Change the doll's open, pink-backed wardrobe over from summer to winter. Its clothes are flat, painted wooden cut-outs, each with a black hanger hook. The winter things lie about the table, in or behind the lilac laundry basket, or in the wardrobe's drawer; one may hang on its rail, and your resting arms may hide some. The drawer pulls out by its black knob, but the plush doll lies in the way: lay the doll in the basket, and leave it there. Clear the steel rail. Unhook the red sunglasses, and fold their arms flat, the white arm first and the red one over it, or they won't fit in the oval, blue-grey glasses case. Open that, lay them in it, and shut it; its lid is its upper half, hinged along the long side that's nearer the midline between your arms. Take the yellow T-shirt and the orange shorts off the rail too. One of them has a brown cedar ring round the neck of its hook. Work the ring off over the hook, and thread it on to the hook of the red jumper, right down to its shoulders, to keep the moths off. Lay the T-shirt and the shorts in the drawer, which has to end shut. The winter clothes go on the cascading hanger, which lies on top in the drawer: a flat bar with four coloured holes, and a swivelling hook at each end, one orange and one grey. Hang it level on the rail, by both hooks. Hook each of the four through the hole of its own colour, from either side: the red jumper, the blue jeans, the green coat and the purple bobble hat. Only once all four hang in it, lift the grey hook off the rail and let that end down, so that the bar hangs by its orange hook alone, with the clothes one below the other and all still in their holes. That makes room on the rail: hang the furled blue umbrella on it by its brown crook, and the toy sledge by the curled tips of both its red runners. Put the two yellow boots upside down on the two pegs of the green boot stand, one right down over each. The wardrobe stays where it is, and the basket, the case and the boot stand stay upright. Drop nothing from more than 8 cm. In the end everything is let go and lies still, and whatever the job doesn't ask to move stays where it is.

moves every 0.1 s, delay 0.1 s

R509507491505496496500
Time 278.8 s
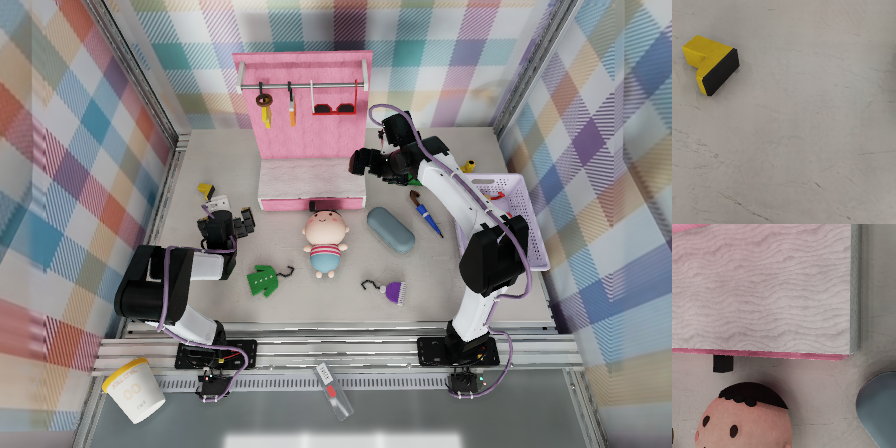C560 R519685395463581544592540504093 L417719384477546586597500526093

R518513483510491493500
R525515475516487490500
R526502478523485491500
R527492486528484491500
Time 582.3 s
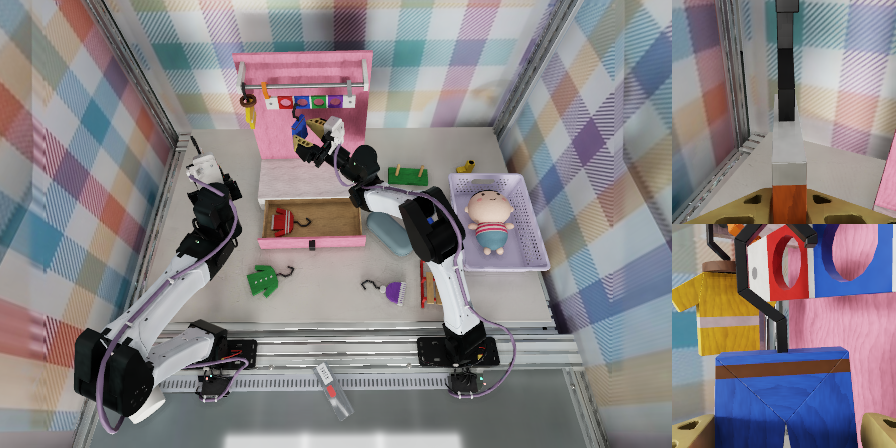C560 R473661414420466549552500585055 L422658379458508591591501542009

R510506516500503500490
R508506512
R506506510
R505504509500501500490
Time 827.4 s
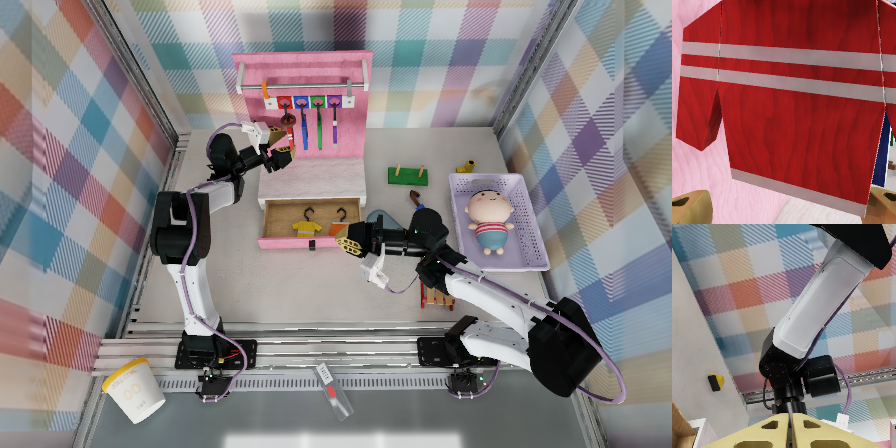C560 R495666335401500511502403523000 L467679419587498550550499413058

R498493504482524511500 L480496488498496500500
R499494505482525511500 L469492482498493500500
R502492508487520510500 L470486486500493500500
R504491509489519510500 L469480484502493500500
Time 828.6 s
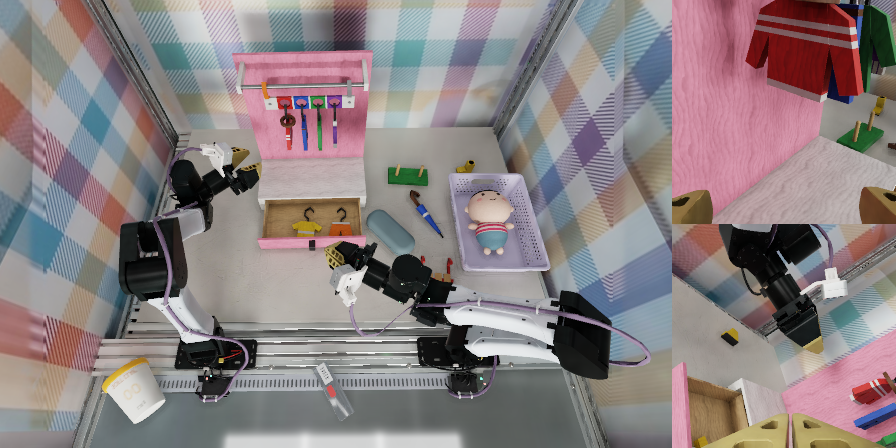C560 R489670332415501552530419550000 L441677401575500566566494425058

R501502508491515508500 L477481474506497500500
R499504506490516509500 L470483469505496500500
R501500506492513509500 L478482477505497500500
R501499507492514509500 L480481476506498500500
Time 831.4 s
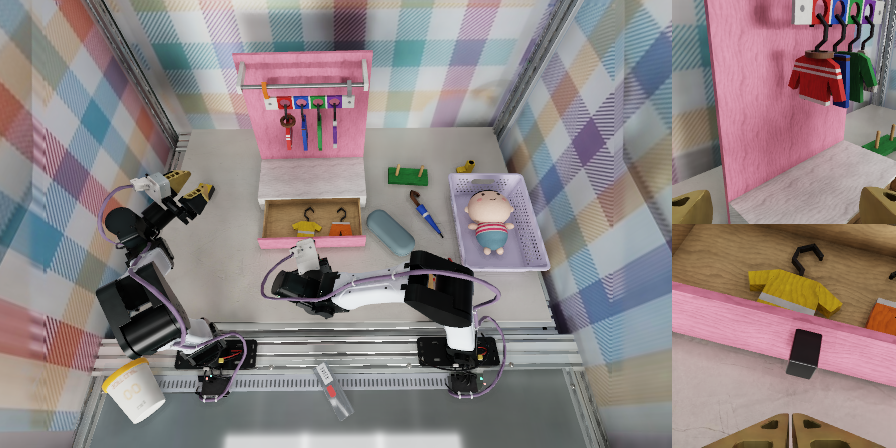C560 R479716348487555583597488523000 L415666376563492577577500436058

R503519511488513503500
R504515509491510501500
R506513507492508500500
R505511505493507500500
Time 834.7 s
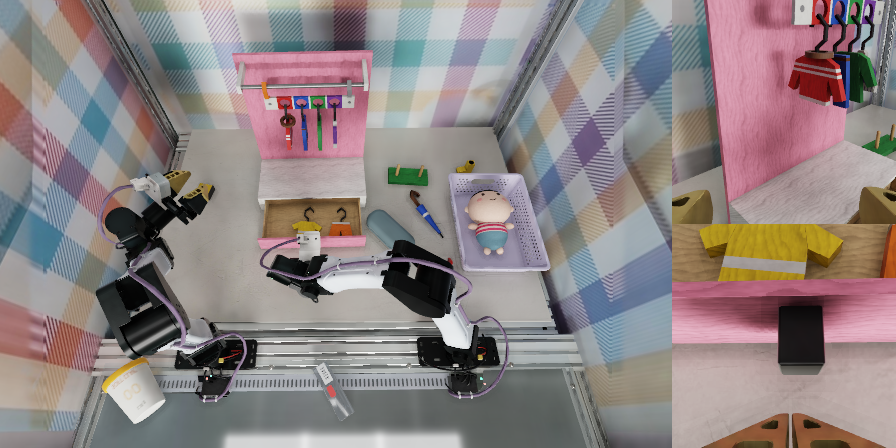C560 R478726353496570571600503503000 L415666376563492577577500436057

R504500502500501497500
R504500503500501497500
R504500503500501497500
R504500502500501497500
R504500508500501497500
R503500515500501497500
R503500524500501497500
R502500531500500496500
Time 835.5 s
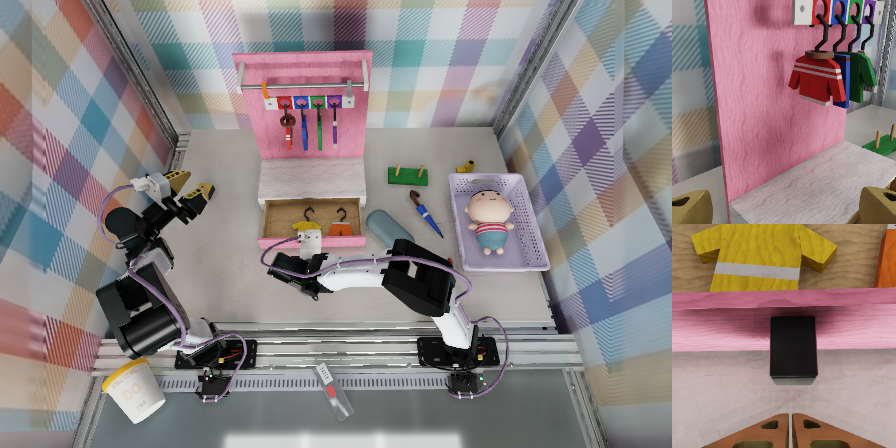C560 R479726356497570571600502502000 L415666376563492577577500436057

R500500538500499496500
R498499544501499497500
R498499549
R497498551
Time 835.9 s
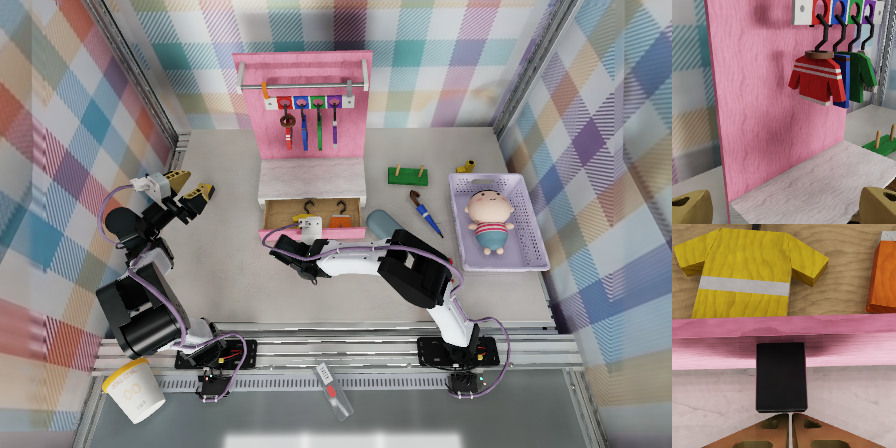C560 R480727368500572570600500500000 L415666376563492577577500436057

R496497548502498499500
R495496543502498499500
R495496536502497499500
R495496524502498499500
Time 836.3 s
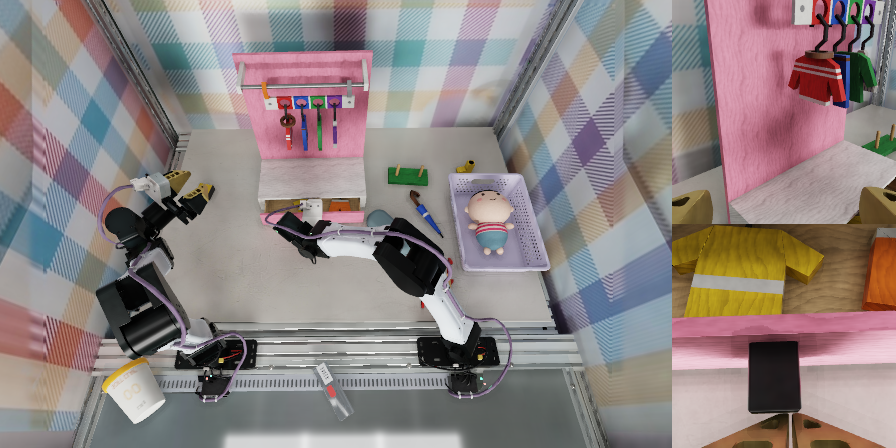C560 R480728381500572569600499500000 L415666376563492577577500436057

R496496521502498500500
R496496520502498500500
R496496521
R496496521
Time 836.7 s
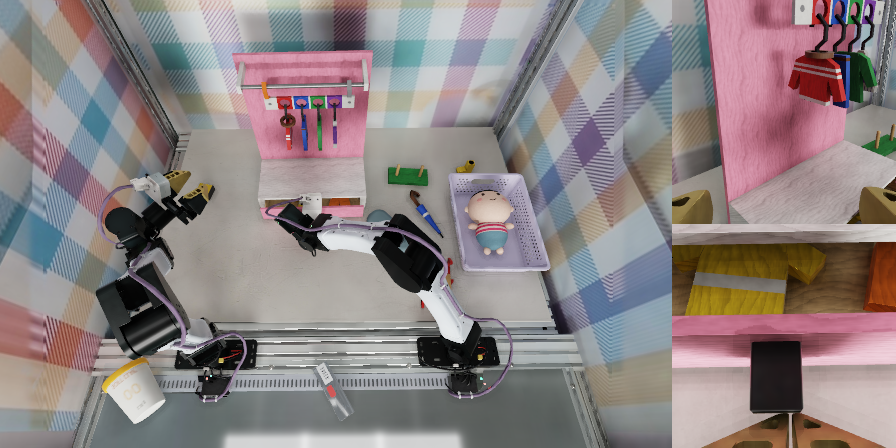C560 R480728384500572569600499501000 L415666376563492577577500436057

R496496518
R496496517
R496496517
R496496518
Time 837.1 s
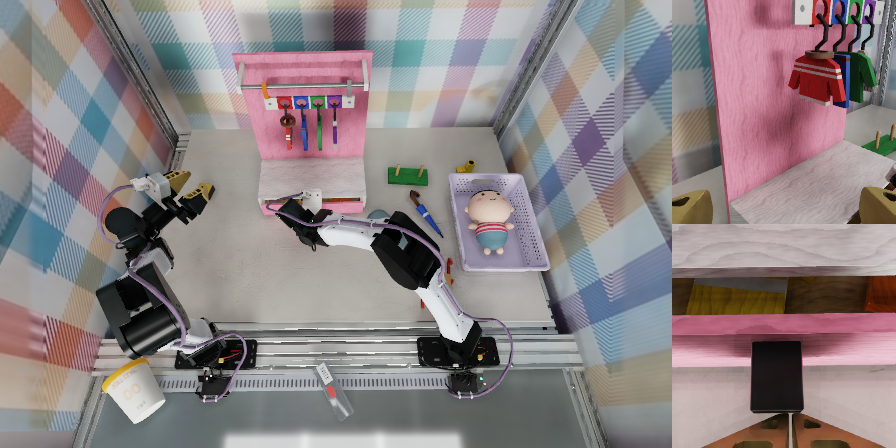C560 R480728387500572569600499502000 L415666376563492577577500436057

R496496517
R496496514
R497496511
R497496508
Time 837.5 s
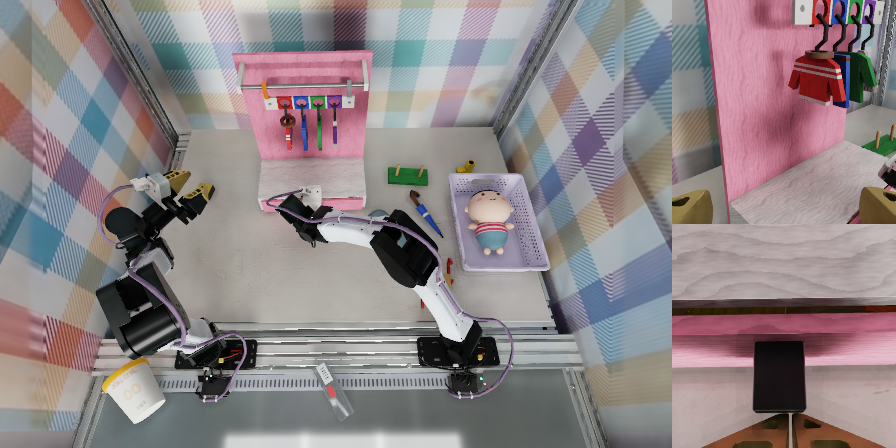C560 R480728390500572569600499502000 L415666376563492577577500436057

R497496508
R497496508
R497496508
R497496508
R498496507
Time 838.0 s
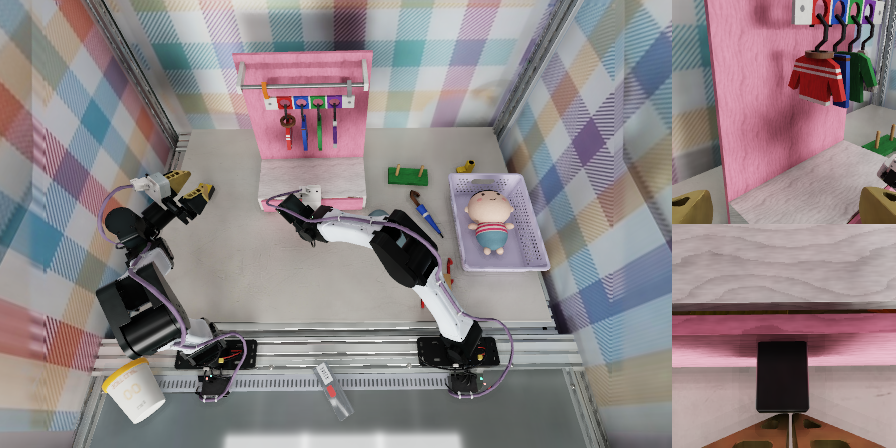C560 R479727390499572569600499502000 L415666376563492577577500436057

R499497505
R499497505
R499497505
R499497505
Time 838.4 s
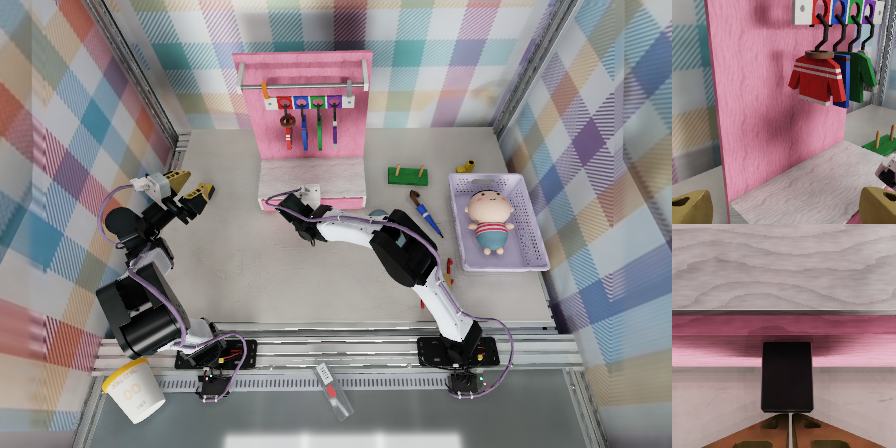C560 R479727391499572569600498503000 L415666376563492577577500436057

R499497505
R499497505
R499497505
R499478492
R500458479
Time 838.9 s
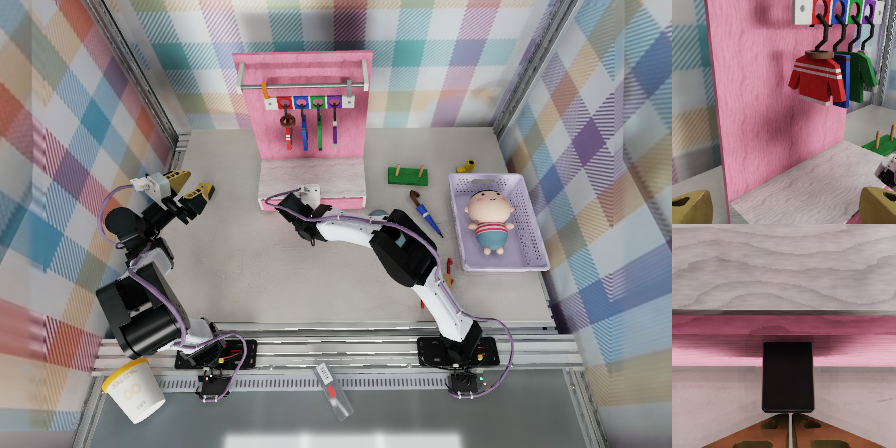C560 R479727390499572569600498503000 L415666376563492577577500436057

R506438477506501502500
R513419476510500502500
R511430479510500502500
R520438484512500499500
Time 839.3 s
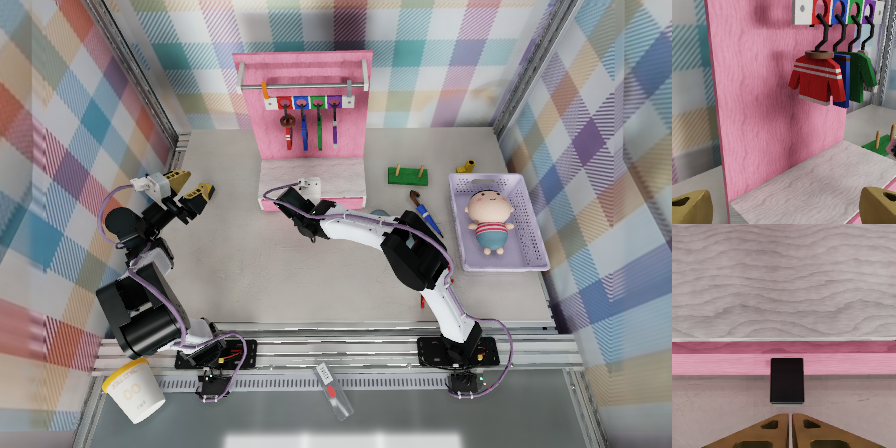C560 R479712389496568574600502503000 L415666376563492577577500436057

R527448490514499495500
R533446494517498494500
R531430499521497497500
R528417502525497500538
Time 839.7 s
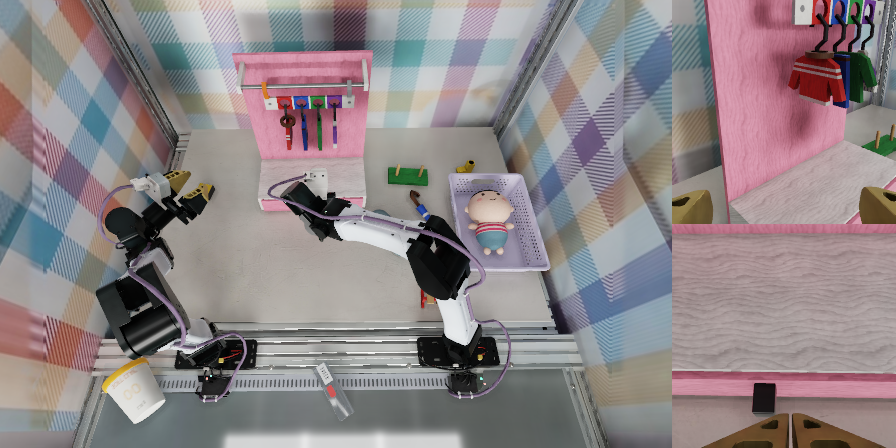C560 R485695388495556583600499506000 L415666376563492577577500436057

R529413506526498502538
R530418505526498501524
R530422504525498500500
R529424503524497500500
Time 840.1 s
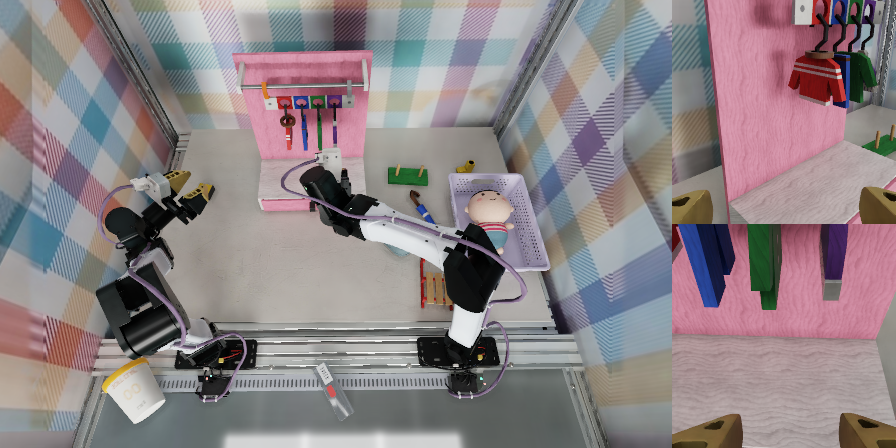C560 R493671392492534594600500508038 L415666376563492577577500436057

R528422502524497500500
R527421501524496501500
R525422500525495501500
R516443503518495501500
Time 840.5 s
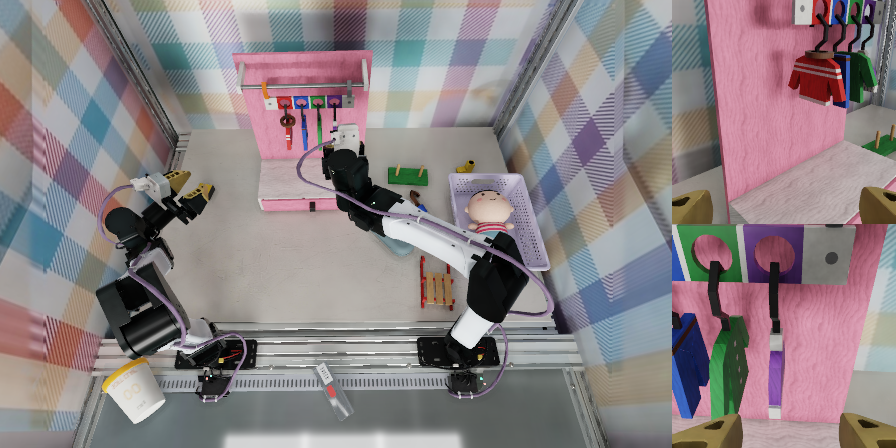C560 R503648396493512599600498507038 L415666376563492577577500436057

R507464504512496500500
R499481504507496500500
R494485504505496501500
R493487505504496501500
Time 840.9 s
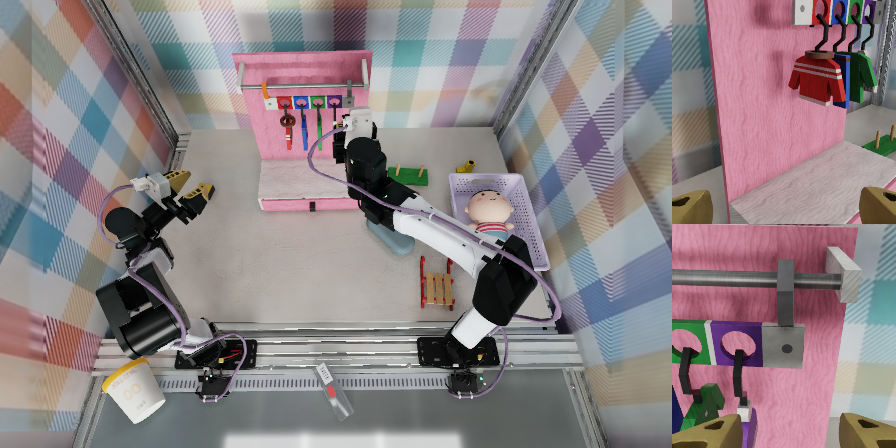C560 R507640400494503600600497506038 L415666376563492577577500436057

R493491504503496501500
R493492503503497501500
R493492503503497502500
R493491503503497502500
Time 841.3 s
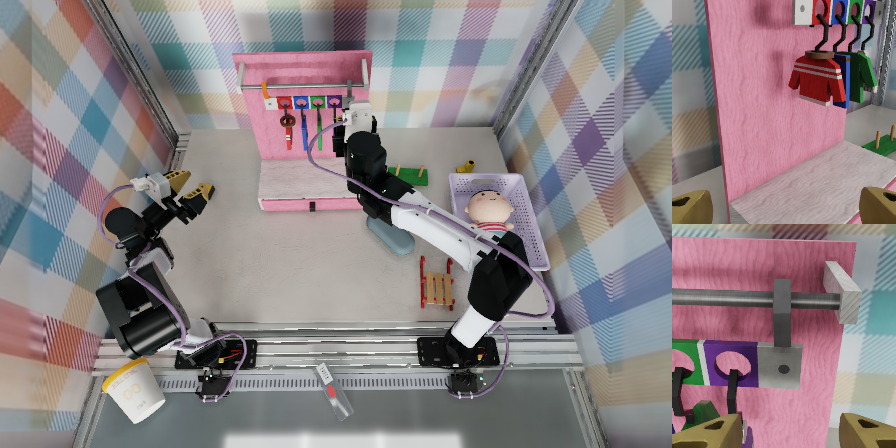C560 R507639402495502600600496505038 L415666376563492577577500436057

R494492501502497502500
R494493498502496502500
R494494496502496502500
R493495495501496501500
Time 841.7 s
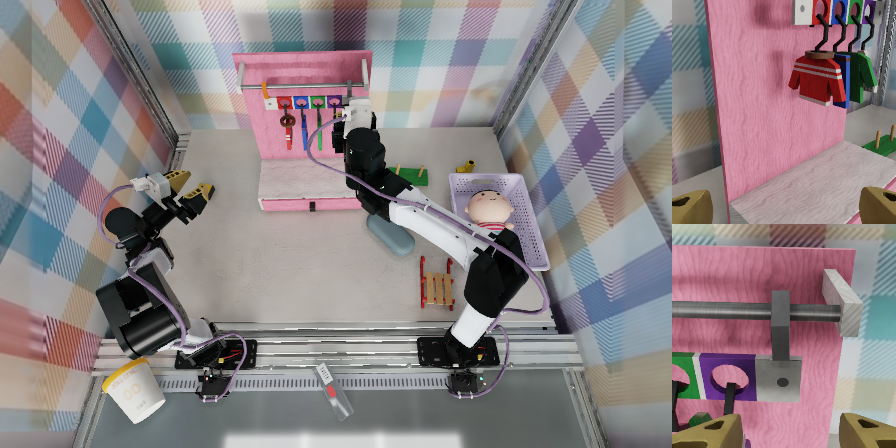C560 R507639404496501600600497504038 L415666376563492577577500436057

R493495495501496501500
R493495495501495501500
R493497495501495501500
R493497495501496501500
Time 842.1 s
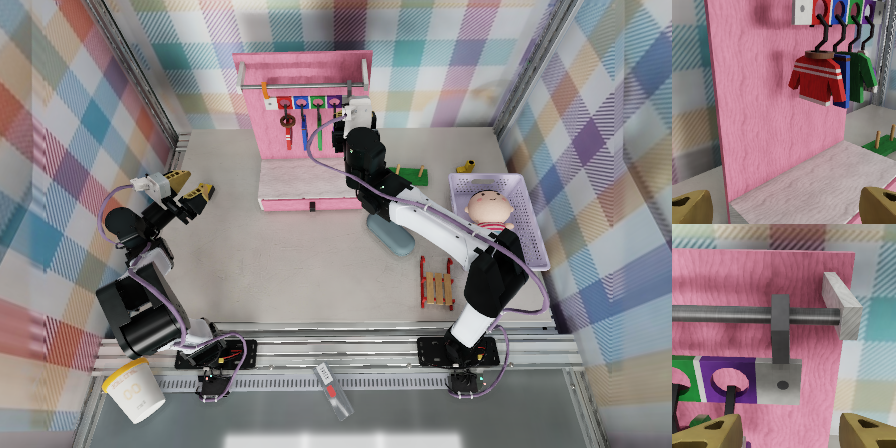C560 R507638404496501600600497504038 L415666376563492577577500436057

R494497495501496501500
R494497495501496501500
R493497495501496501500
R493497495501496501500
R493497495501496501500
R494497495501496501500
R493497495501496501500
R494497495501496501500
R494497495501496501500
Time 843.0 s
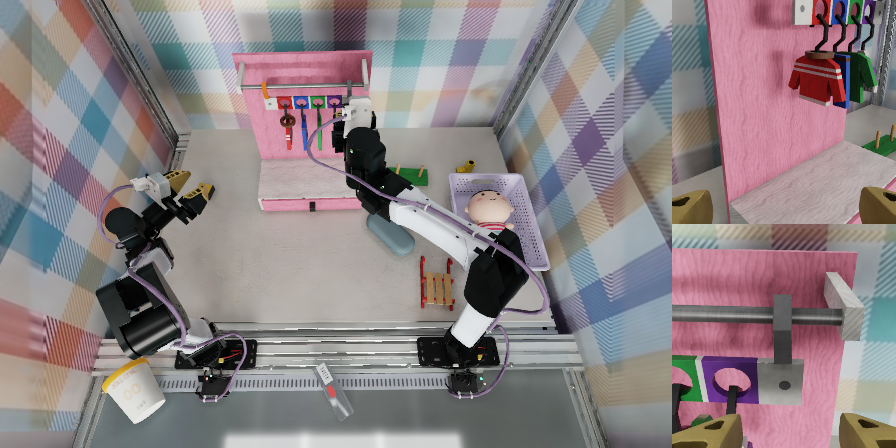C560 R506638404495501600600497505038 L415666376563492577577500436057

R495498495501497501500
R495497495501497501500
R495497495501497501500
R495497495501497501500
R495497495501497501500
R495497495501497501500
R495498495501497501500
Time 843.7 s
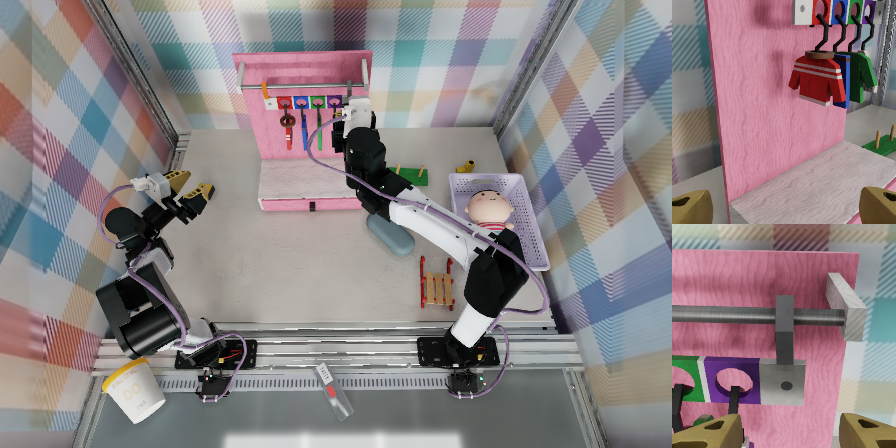C560 R506638404494500600600497506038 L415666376563492577577500436057

R497498496
R499499497
R500500497
R500500497
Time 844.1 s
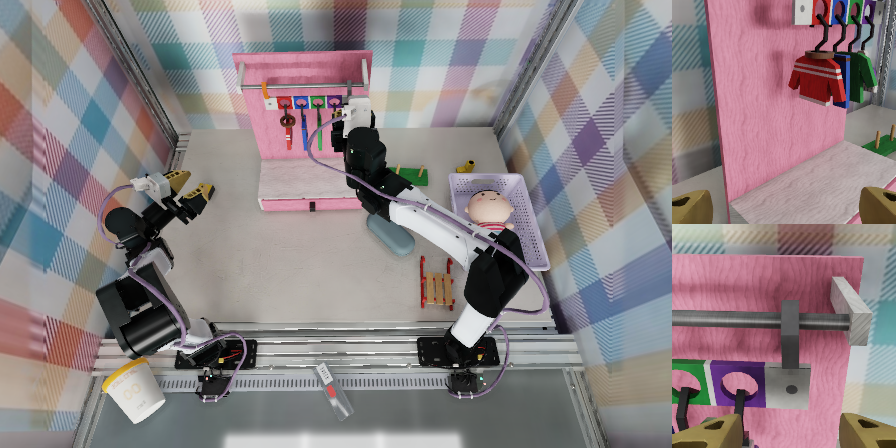C560 R506637404493500600600498507038 L415666376563492577577500436057

R500500496
R499500508500501500500
R499500517500503500500
R498500517
R500502520500503500500
R502502520500504500500
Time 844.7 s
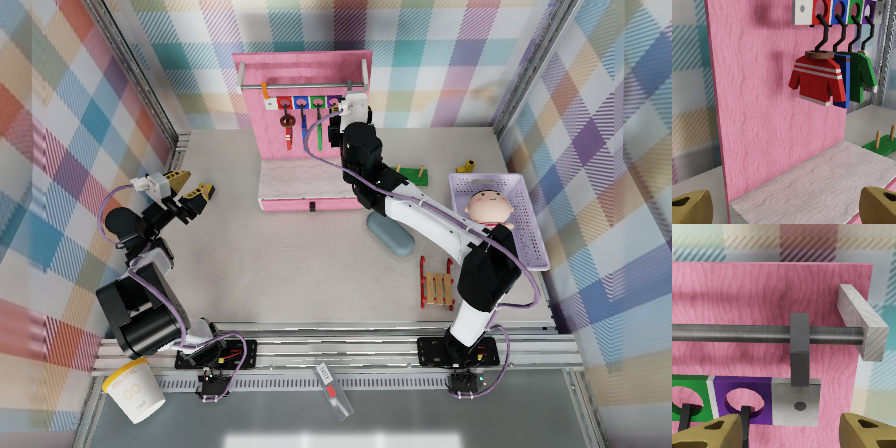C560 R504637408494499600600498506038 L415666376563492577577500436057

R501500517500503500500
R501500514500503500500
R502501512
R502501509
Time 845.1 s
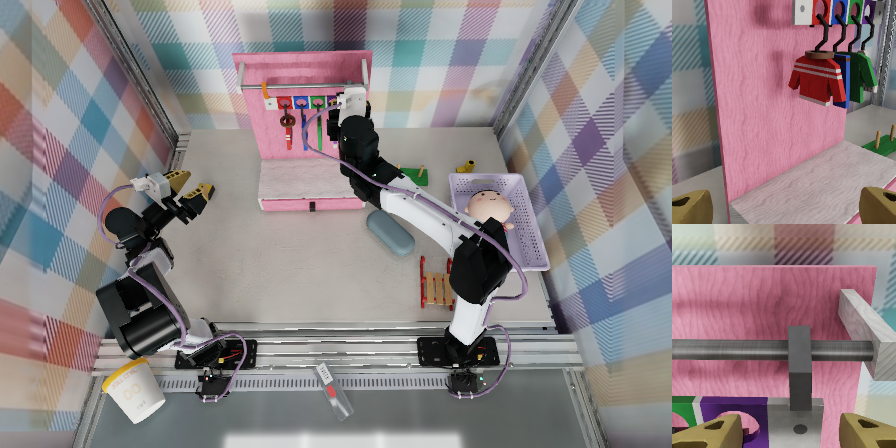C560 R504637412496498600600499504038 L415666376563492577577500436057

R503503510500502500500
R502504510
R502503511500502500500
R501501511
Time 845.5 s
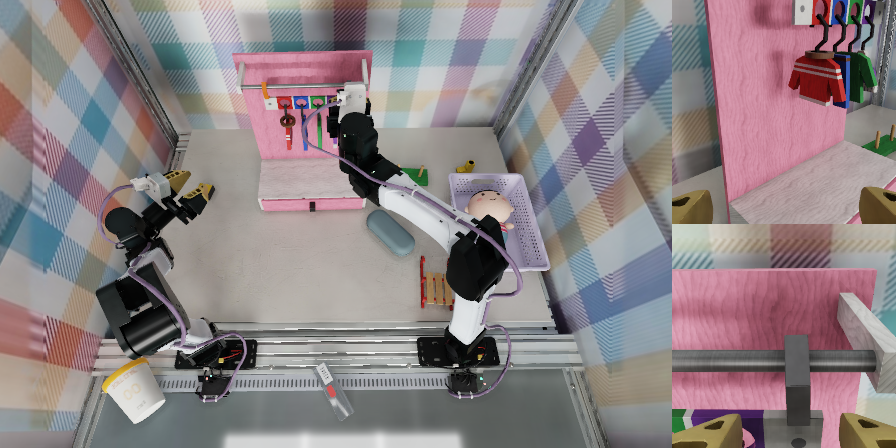C560 R504637415497498600600499503038 L415666376563492577577500436057

R501499511500502500500
R501499510
R502502508
R502504505
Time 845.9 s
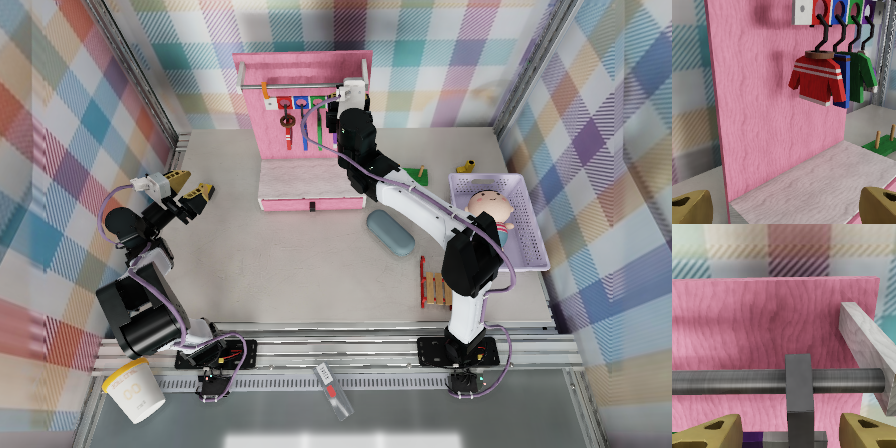C560 R504636417498496600600500502038 L415666376563492577577500436057

R502505504
R501505504
R501505504
R501505504
R501505504
R501505504
R501505503
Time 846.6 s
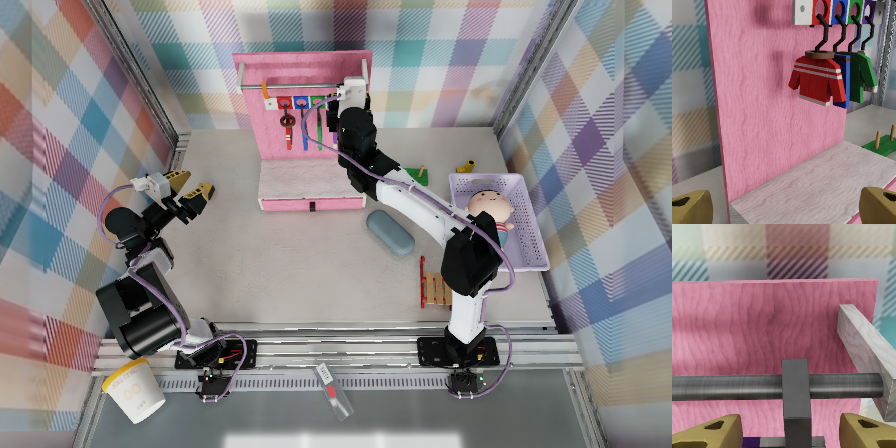C560 R504636418499496600600500501038 L415666376563492577577500436057

R501504502
R500503501
R500503500
R500503500
R500504500
R500504500
R500504500
R500504500
R500504500
R500504500
R500504500
R500503500
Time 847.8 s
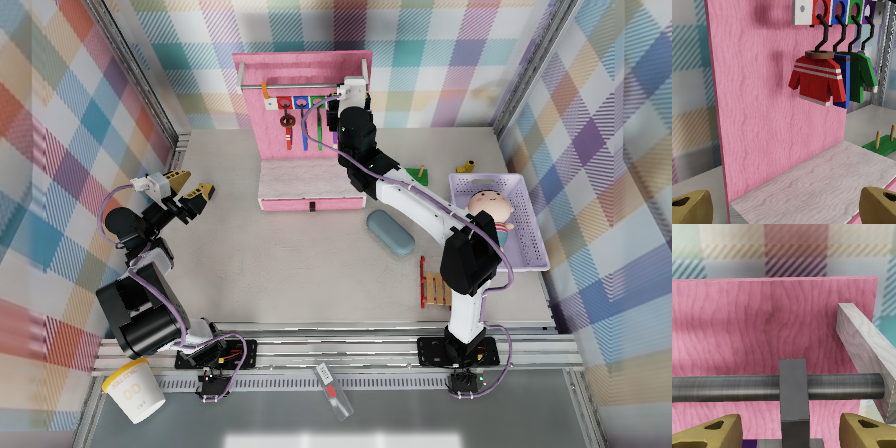C560 R505636418499497600600500501038 L415666376563492577577500436057

R500503500
hold
R500501500500501500495
R500501500500501500495
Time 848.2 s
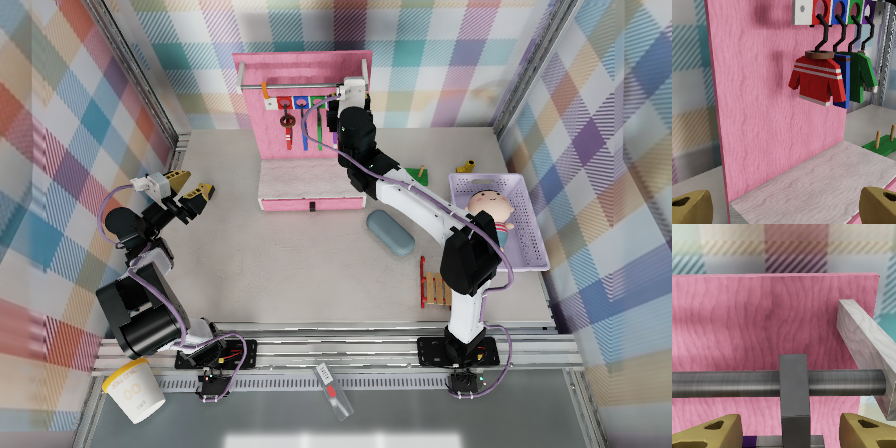C560 R504637418499497600600500501036 L415666376563492577577500436057

R500501500500501500494
R500501500500501500494
R500500500500500500494
R500500499500500500494
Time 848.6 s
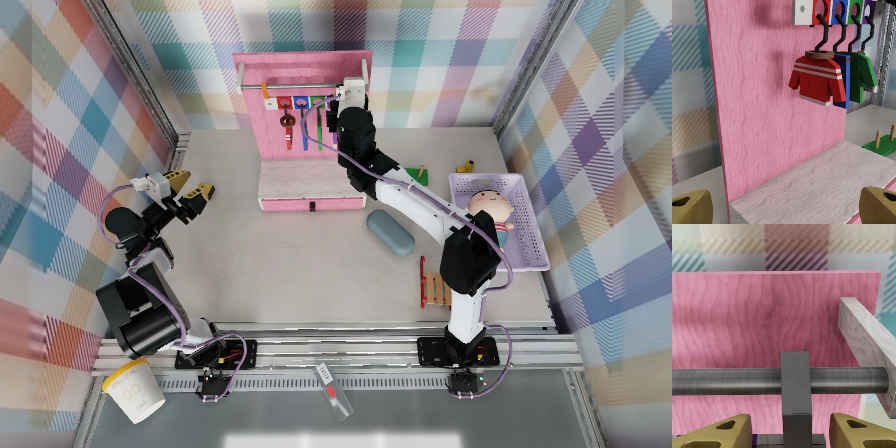C560 R504637418499498600600499501029 L415666376563492577577500436057

R500499499500500500494
R500500499500500500494
R501500499500501500494
R501500499500501500494
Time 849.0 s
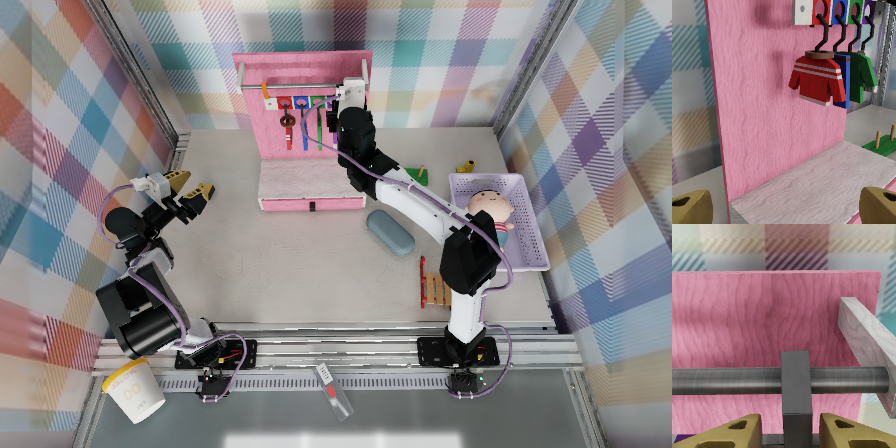C560 R504637418499498600600499501021 L415666376563492577577500436057

R501500499500501500494
R500500499500500500494
R500500499500500500494
R500500500500500500495
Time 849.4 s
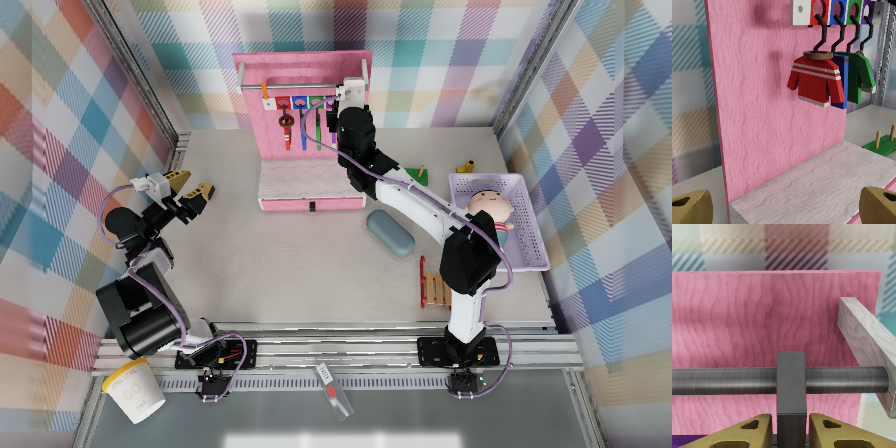C560 R504637418499498600600499501011 L415666376563492577577500436057

R500500499500500500495
R500499499500500500495
R500499499500500500495
R500499499500500500495
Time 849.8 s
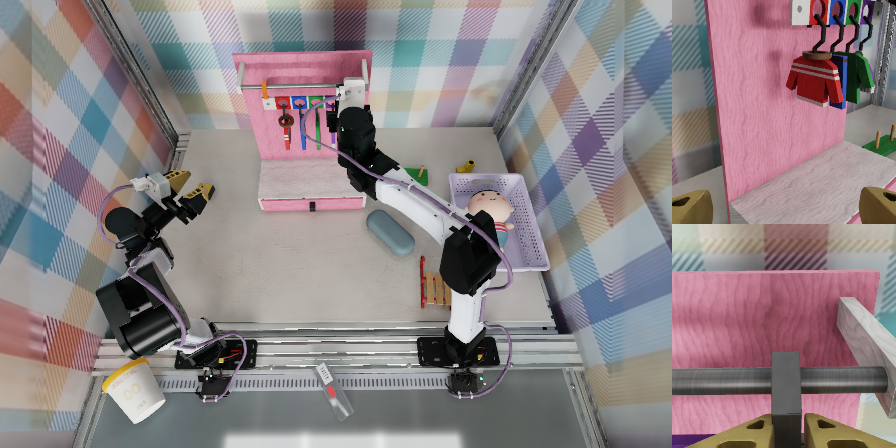C560 R504637418499498600600499501010 L415666376563492577577500436057

R500500499500500500507
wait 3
R500496499
R500491499
R500487499500501500500
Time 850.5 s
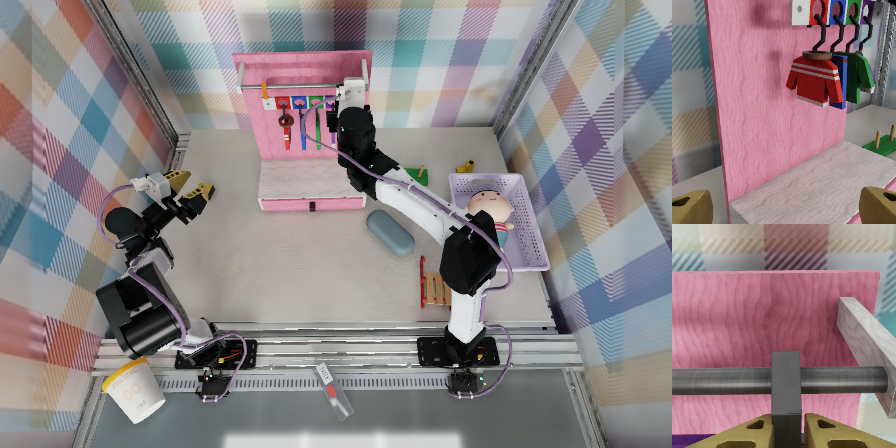C560 R504637418499498600600499501010 L415666376563492577577500436057

R500483498
R500485498
R500490499
R501492499
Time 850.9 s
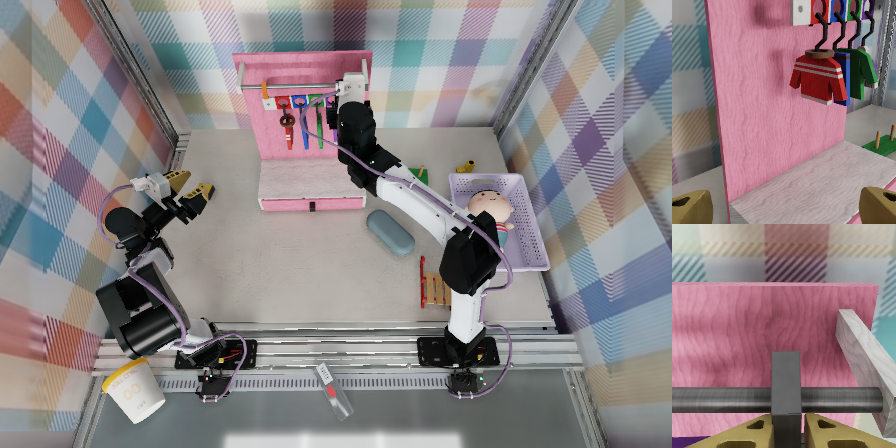C560 R505635418499499600600498501010 L415666376563492577577500436057

R501492499
R500492499502501502500
R500492499502501502500
R500491499502501502500
R501491499502501502500
R501491499502501502500
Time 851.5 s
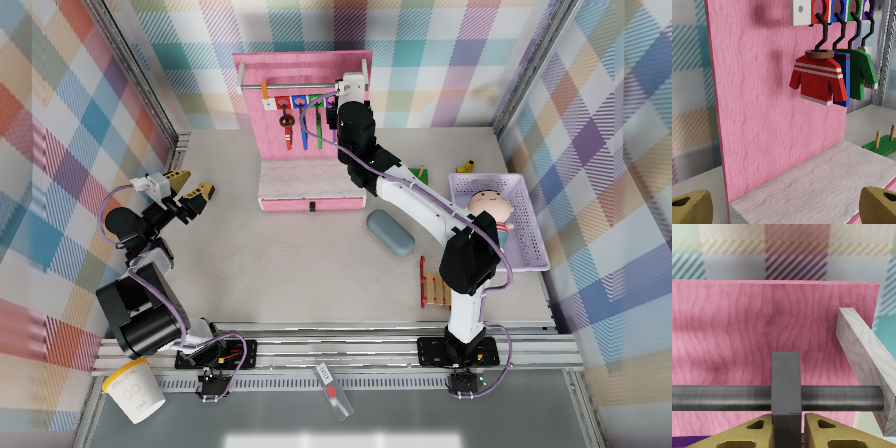C560 R504635418499500600600497501010 L415666376563492577577500436057

R500491499502501502500
R500491499502501502500
R500491499503501502500
R501491499503501503500
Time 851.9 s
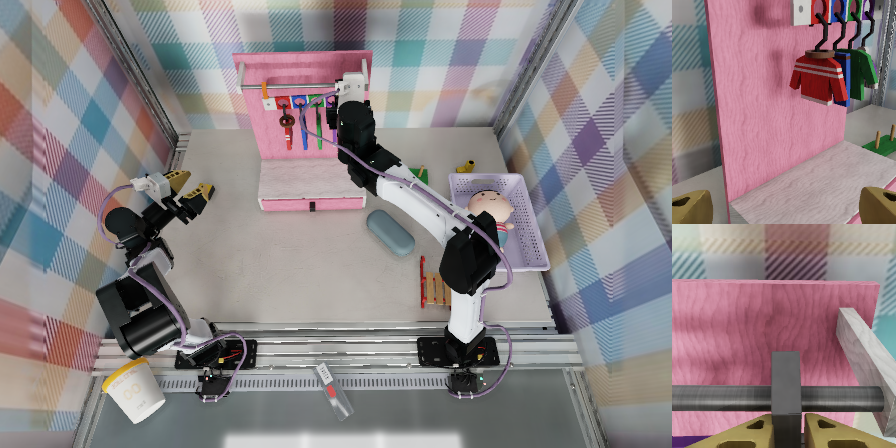C560 R504635418499500600600497501010 L415666376563492577577500436057

R500492499503501503500
R500491499503501503500
R500491499503501503500
R501492499503501503500
R501492499503501503500
R500491499503501503500
R500491499503501503500
R500491499503501503500
R501492499503501503500
R501491499503501503500
R501492499503501503500
R501492499503501503500
R501492499503501503500
R501491499503501503500
R501491499503501503500
R502492499503501503500
R502491499503501503500
R502492499503501502500
R501492499503501502500
R502492499503501503500
R502492499503501503500
R502492499503501502500
R501492499503501502500
R501492499503501503500
R502492499503501503500
R502492499503501502500
R502492500503501502500
R501492499503501503500
R501492499503501503500
R501492499503501503500
R502492500503501503500
R502492500503501502500
R502492499503501502500
R501492499502501502500
R501492499502501502500
R502492499502501502500
R502492500502501502500
R502492500502501502500
R502492499502501502500
R501492499502501502500
R501492499502501502500
R502492499502501502500
R503488499504502504500
R504485499505503505500
R504485499505503505500
R505485499505503505500
R504485499505503504500
R504486499504502504500
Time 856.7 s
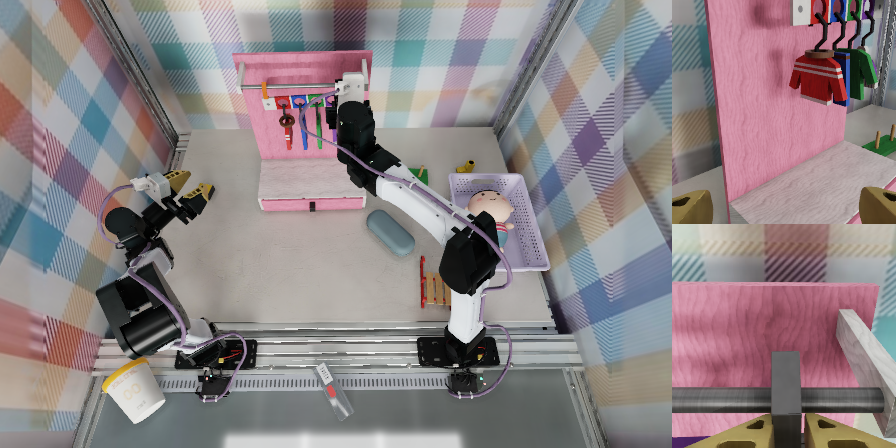C560 R504635418500499600600498500010 L415666376563492577577500436057

R503489500503502503500
R503492500502501502500
R502494500
R502494500
R501493499
R501493499
R501493499
R501494500
R501494500
R501493499
R501494499
R501494499
R502494500
R501494500
R501494500
R501494499
R501493499
R501494499
R501493500
R501493500
R501493500
R501493500
R501493500
R501494499
R501494499
R501494499
R502494499
R501494499
R501494497
R502493495
R502494492501503502500
R503494490501505502500
R503494488501507502500
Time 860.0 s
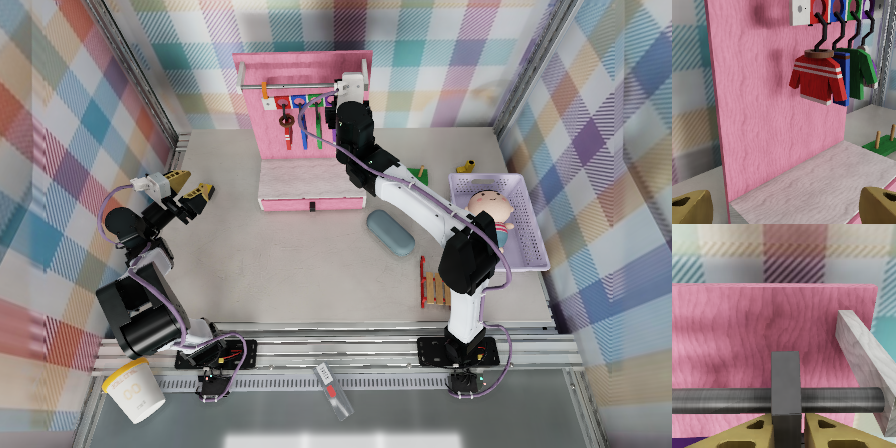C560 R504635417502499600600498498010 L415666376563492577577500436057

R504494488501507501500
R504494488501507501500
R504495488501507501500
R504495488501508501500
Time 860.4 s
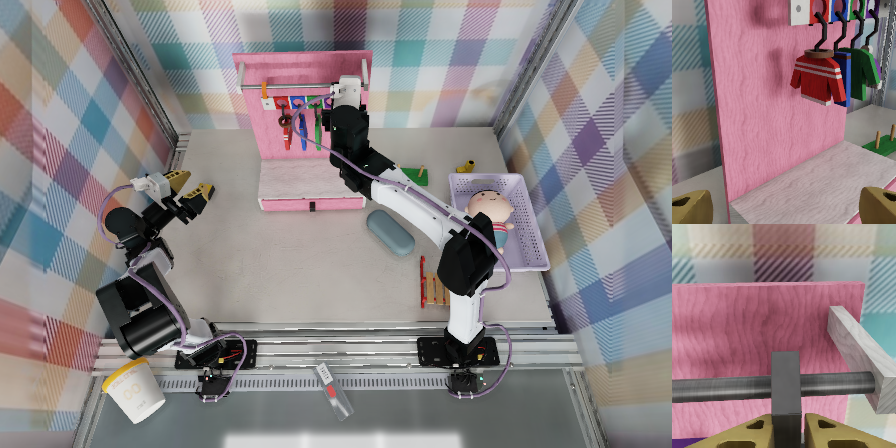C560 R504634415508499600600498492010 L415666376563492577577500436057

R504496488501508501500
R505496491501506501500
R504497495500504500500
R504498497
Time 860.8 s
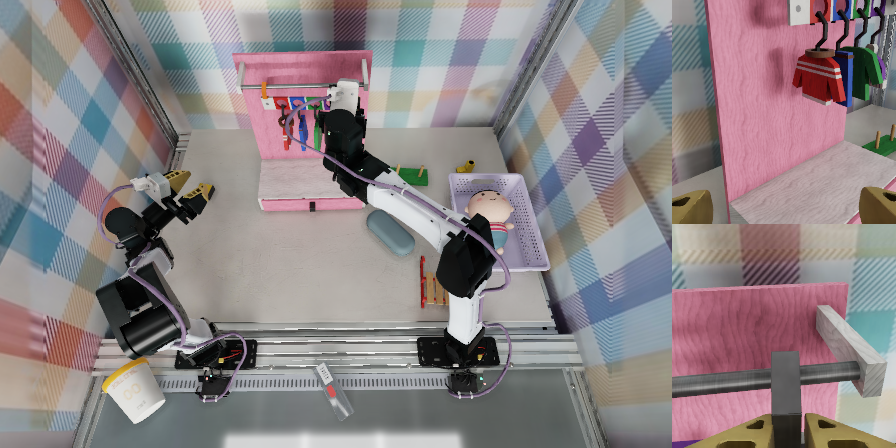C560 R504633412513498599599500487010 L415666376563492577577500436057

R504499498
R504500498
R504501499
R504501498
R503501498
R503501498
R503501498
R503501499
R503501499
R504501499
R503502498
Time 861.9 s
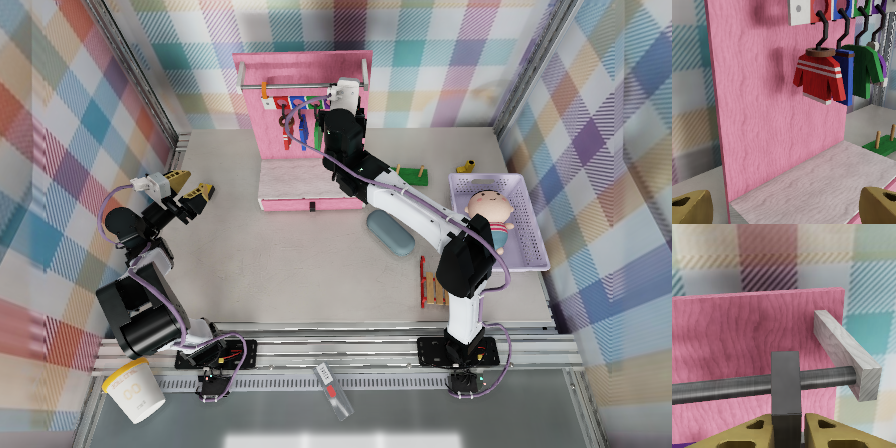C560 R504632412513497599599501487010 L415666376563492577577500436057

R503502498
R503502498
R504502499
R503502499
R503502499
R502502498
R503502498
R502502498
R503502499
R503502499
R503502499
R503513497500501503500
R504524496500502507500
R505535497501502513500
R507537498501501518500
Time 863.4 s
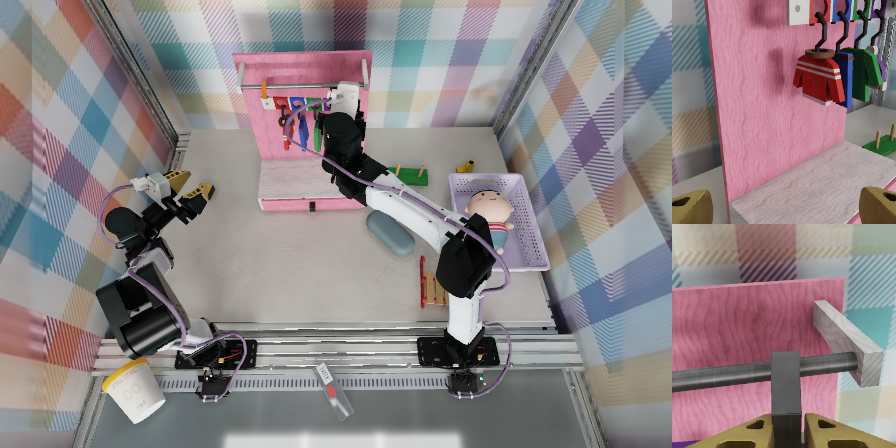C560 R504636412514498599599503486010 L415666376563492577577500436057

R507532500503499523500
R506529501504498525500
R505529505505496526500
R504530508504494526500
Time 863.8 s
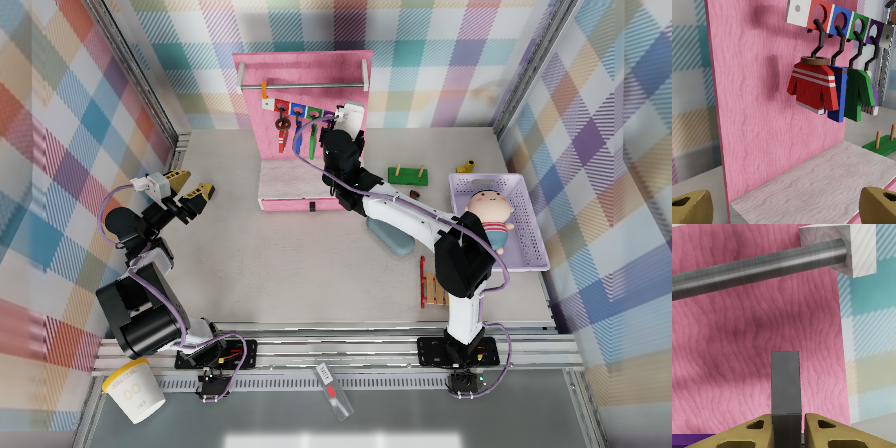C560 R504648411515499599596523486010 L415666376563492577577500436057

R500532510504493526500
R497536511503493525500
R492542511502493524500
R490547511500492523500
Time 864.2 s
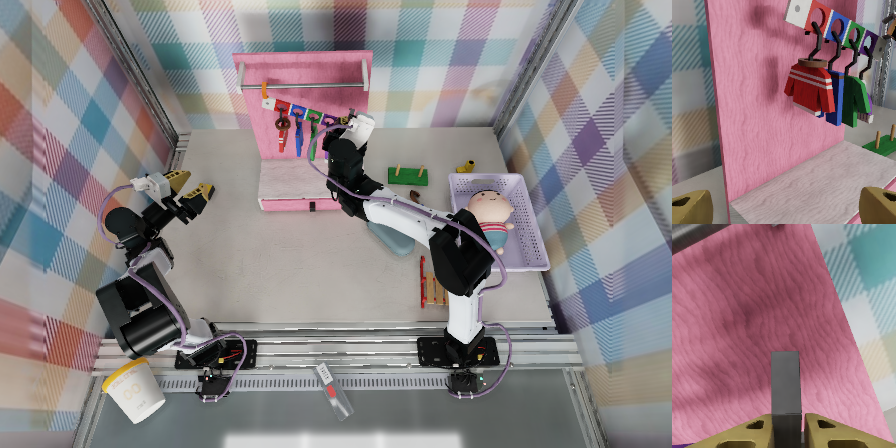C560 R504655414512497599588546491010 L415666376563492577577500436057

R488547510500493522500
R488544509500493522500
R486542509500493523500
R485542507499493523500
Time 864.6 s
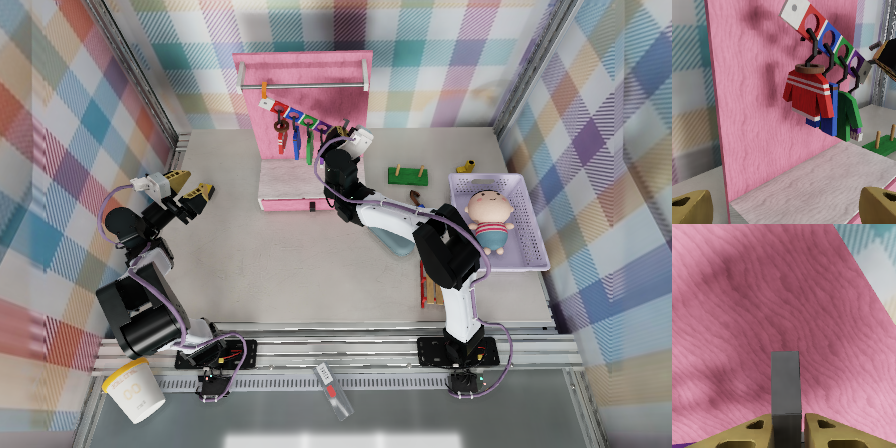C560 R500664416508497600578562496010 L415666376563492577577500436057

R483542506499493523500
R480541505499493522500
R477539504499493522500
R475536504499493522500
